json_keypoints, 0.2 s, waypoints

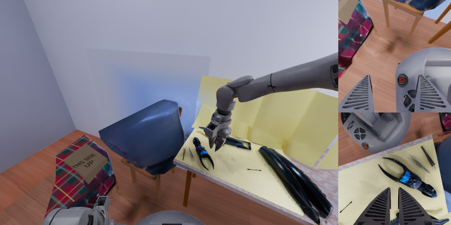R 427 -230 95, 11 -4 -99, 75 66 5, 20. L 169 283 -166, 32 0 -95, 0 -100 0, 119. Base. Camera -118 24 627, 87 -1 -50, 0 -100 1
{"right": {"points": [414.2, -225.0, 214.5, 412.0, -243.1, 94.2, 442.1, -216.3, 96.4]}, "left": {"points": [130.2, 283.1, -52.4, 169.1, 213.4, -165.6, 168.7, 351.9, -166.3]}, "base": [0.0, 0.0, 0.000]}

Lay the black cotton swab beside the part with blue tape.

{"right": {"points": [410.1, -236.3, 212.5, 405.7, -254.0, 92.1, 437.6, -227.9, 94.2]}, "left": {"points": [130.1, 283.1, -52.6, 169.0, 213.3, -165.8, 168.7, 351.8, -166.5]}, "base": [-0.2, -0.1, 0.000]}
